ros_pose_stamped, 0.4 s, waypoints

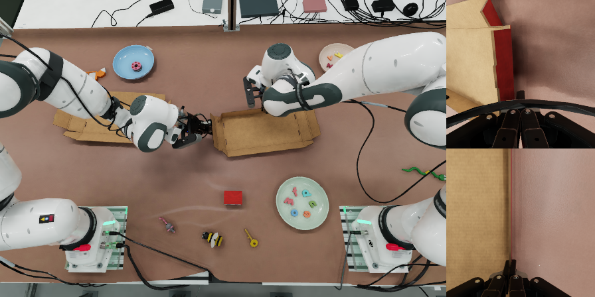R 484 -137 35, 0 0 -100, 99 12 0, 4. L 374 93 39, 8 -58 -81, -7 81 -59, 0. Camera -12 26 938, 33 2 -94, -1 -100 -2
right_pose: {position: {x: 0.4840, y: -0.1365, z: 0.0354}, orientation: {x: 0.663, y: 0.748, z: -0.001, w: 0.002}}
right_gripper: {position: 0.0039}
left_pose: {position: {x: 0.3738, y: 0.0934, z: 0.0392}, orientation: {x: -0.047, y: 0.950, z: -0.307, w: 0.025}}
left_gripper: {position: 0.0000}

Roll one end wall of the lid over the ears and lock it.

right_pose: {position: {x: 0.4826, y: -0.1369, z: 0.0339}, orientation: {x: 0.663, y: 0.749, z: -0.001, w: -0.001}}
right_gripper: {position: 0.0004}
left_pose: {position: {x: 0.3750, y: 0.0755, z: 0.0456}, orientation: {x: -0.059, y: 0.938, z: -0.341, w: 0.020}}
left_gripper: {position: 0.0456}
